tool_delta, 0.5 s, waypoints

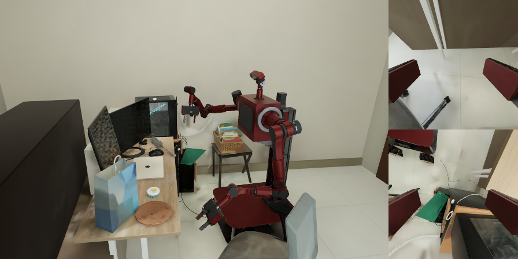R -45 733 2218, -10 99 -13, -92 -14 -37, 92. L 35 1089 1289, -72 67 -16, -20 1 98, 92. Base. Camera 866, 0 34 94, 100 0 0

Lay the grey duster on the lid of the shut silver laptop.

R500500500500500500499 L500500500 B524508517
